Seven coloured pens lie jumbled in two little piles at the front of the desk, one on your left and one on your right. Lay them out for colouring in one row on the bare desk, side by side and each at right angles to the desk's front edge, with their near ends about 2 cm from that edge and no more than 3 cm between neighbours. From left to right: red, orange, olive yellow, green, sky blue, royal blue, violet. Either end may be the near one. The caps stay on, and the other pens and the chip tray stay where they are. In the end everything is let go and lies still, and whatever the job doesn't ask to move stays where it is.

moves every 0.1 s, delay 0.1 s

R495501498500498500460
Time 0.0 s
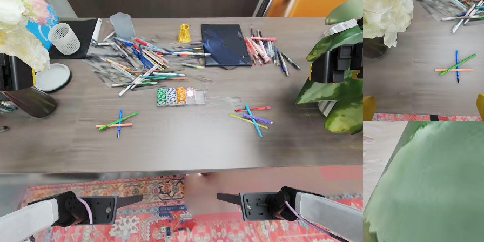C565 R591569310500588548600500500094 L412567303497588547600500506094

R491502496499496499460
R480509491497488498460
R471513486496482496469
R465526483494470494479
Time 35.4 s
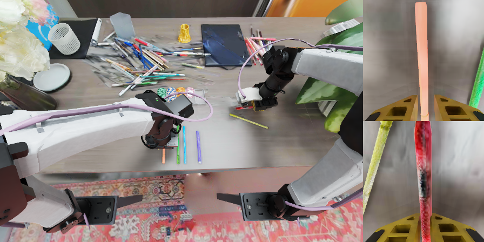C565 R578635327500600499492501600008 L489636287498600498600502503015

R429459471502530501493 L477455510
R421468467502542501493 L463461515501500498511
R421477463501551501493 L454468520500500499511
R421483462500559501493 L451475521500501499506
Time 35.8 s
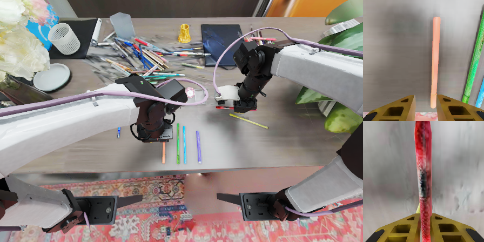C565 R553626318500600500513500599008 L483625291499600499600501506022

R422485464501563501493 L452480520
R421486468501566501493 L453482520501503499500
R418488473502567501493 L453483520501503498500
R420494475501565501493 L455485520502503498500
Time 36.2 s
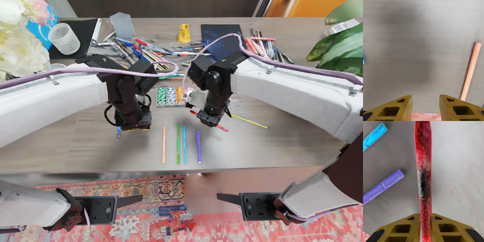C565 R525624305501600500560500580008 L467621298498600497600502509025

R423497473501562501493 L457486520502504498500
R432498476501555501493 L462486519503504498500
R439498480501548502493 L467485518503505498500
R450499485501540502493 L472486516504504498500
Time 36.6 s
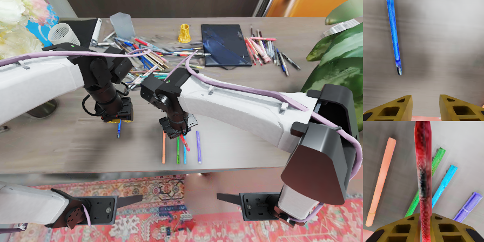C565 R499627295501600500592499540008 L453619304498600496599502511025

R458500488501533501493 L476488514503504498500
R467501491501525501493 L480491511503504498500
R473502493501519501493 L483492510502503498500
R483501497501513501493 L488493508502503499500
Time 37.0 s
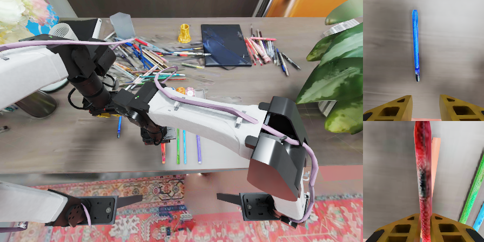C565 R486631289501600499599499512008 L445617308499600497600501509025

R488500500501509501493 L491494508502503499500
R492497503501505502493 L494496506502502499500
R493495504502503502493 L495498505
R493493504502501503493 L496498504
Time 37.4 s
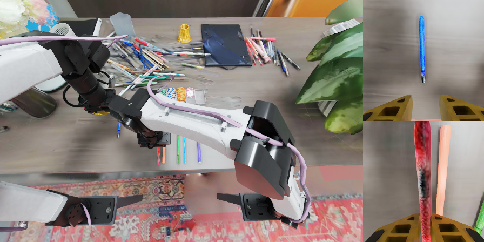C565 R483634288503600498600498504008 L443616309499600498600501508025

R493492504502501503493 L497498504
R493492504502500503493 L497498504
R494492504502500503493 L497498504
R494492504502500503493 L498498503
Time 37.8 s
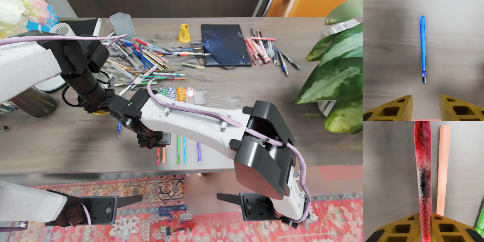C565 R483634288502600498600498503008 L443616310499600498600501508025

R494492504502500502493 L500498503
R495492504 L501498502
R497495502 L501499502
hold
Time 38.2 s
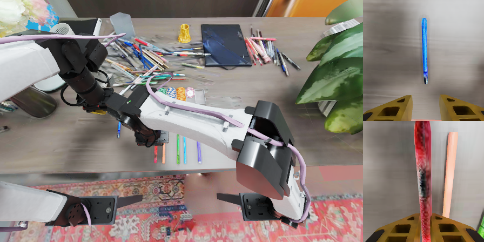C565 R481632289499600500600501503008 L442616310499600499600501507025

R503501499
R504501500
R503501500
R502501501
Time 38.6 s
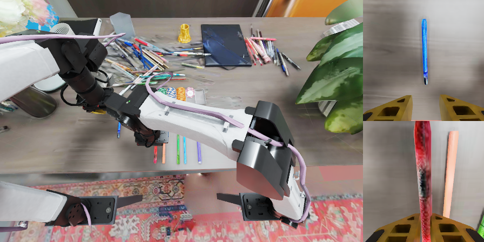C565 R481632289499600500600501503008 L442616310500600499600500507025

R502501501
hold
hold
hold
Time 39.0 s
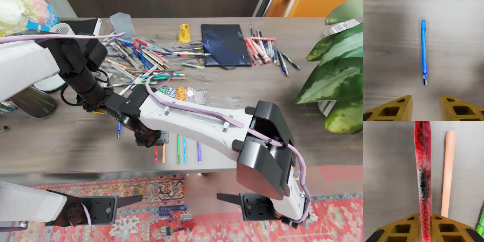C565 R482632289500600500600500503008 L442616311500600499600500507025

R500503501 L499512499
R500505501 L499525500
R499508501 L499542499
R499510501 L499552499
R499512502 L500553502
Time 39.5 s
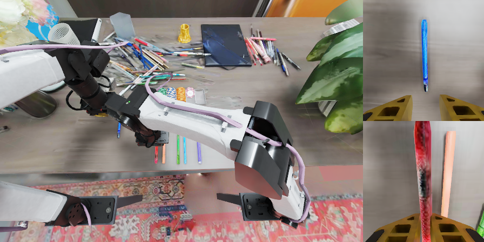C565 R482633289501600500600499503008 L442623310500600499600500507025

R499514501 L500550504
R499514501 L501532506
R499514501 L501517505
R499513501 L501507504
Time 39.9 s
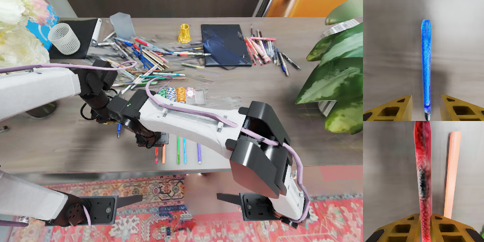C565 R481635289501600500600499503008 L442636310500600499600500508025

R500512501 L500506500
R500510501 L499506497
R500509501 L499506496
R500508501 L499510495
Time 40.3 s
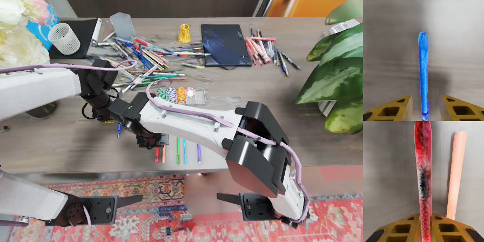C565 R481638289501600500600499503008 L442636312501600501600499508025

R500507501 L499513495
R501506500 L499514497
R501506500 L500512499
R501506500 L500507501
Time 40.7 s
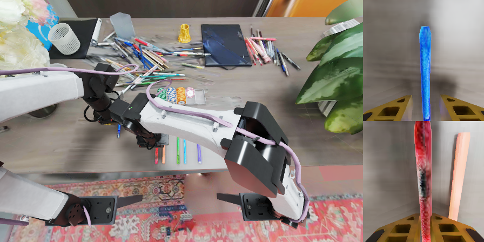C565 R481638289500600500600499503008 L442639310500600499600500507025

R501505501 L500504501
R500503501 L500502500
R500502501 L500502499
L500502498
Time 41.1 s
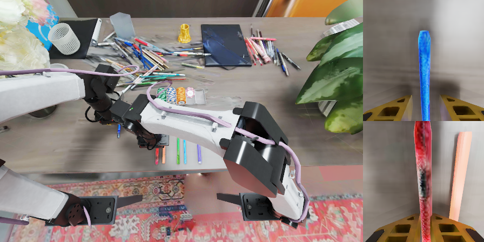C565 R481639289500600500600500503008 L442640311500600500600500507025

L500502498
L500502499
hold
hold
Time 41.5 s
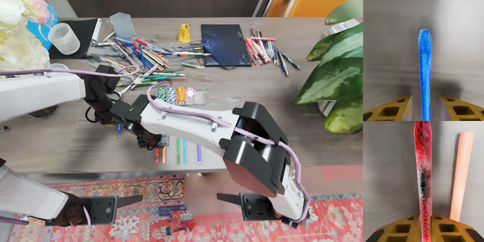C565 R481640289500600500600500503008 L442641310500600500600500507025

hold
R500500499500500501514 L500500499499500500475
R500500499500500501509 L500500500499500500475
R500499500500500501506 L500500499499500500492
R498498500 L500500499499500500495
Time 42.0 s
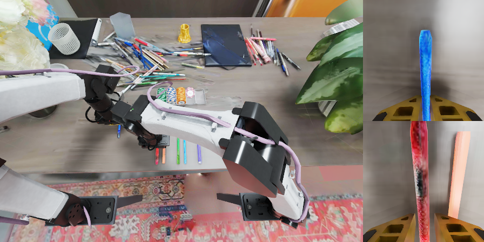C565 R482640289501600500600499503017 L442641311500600500600500507006

R498498500 L500500499499500500495
R498498499 L500500499499500500495
R498498500
R498493500 L500496500
R497488501 L500491501
R497473500 L500479501
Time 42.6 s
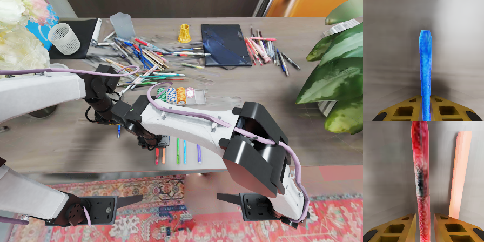C565 R482640289501600500600499503016 L442641311500600499600500507006

R497458500 L500466501
R515448505500496501500 L512456499
R536447509500492501500 L523450494
R566453513500483500508 L545454485503500499495
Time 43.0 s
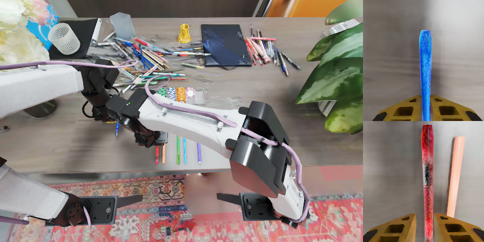C565 R482633290500600501600500504016 L443635311499600496600501507006

R583456520500475501508 L563461477503501499495
R588463523501466502505 L572473473
R584470524502460503500 L572479473502497499495
R581477522502454503500 L571484475503494499495
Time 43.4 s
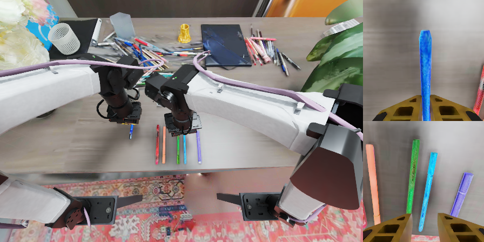C565 R509623296503600499597498522023 L463626304499600497600501500006

R580480523502451503500 L571490477502494499495
R580481524503450503500 L571497476501494500495
R580482524503450503500 L571500476501494500495
R574484521503453503500 L565501478502494499495
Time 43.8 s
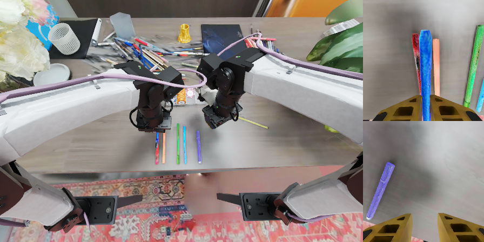C565 R538620304502600498582500557023 L486625296499600497600501498006

R568485519503456502500 L560502480502494499495
R556487514503462502500 L549504484502494499495
R548487511503467502500 L542505487501494499495
R537487507502473502500 L531507489501495499495
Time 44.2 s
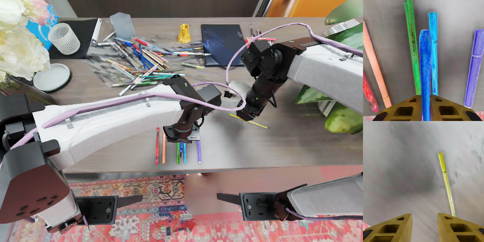C565 R561618311501600499559500580023 L506629289499600498600501499006

R530488506502479502500 L525507492501496499495
R520487504502484502500 L518506494502497498495
R515487504503489502500 L515504497502497498495
R508487503503492502500 L512501498503498497495
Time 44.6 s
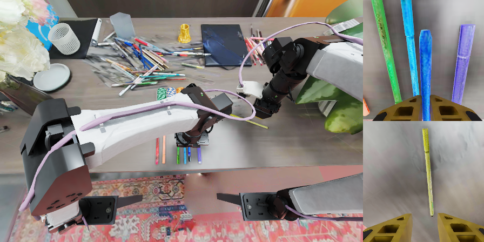C565 R572618313501600499545500589023 L511633287497600497600503502006

R504487503503495502500 L510499499503498497495
R501487502503496502500 L509497500503499497495
R500487502503498502500 L507497499502499498495
R500487502503499502500 L506497499
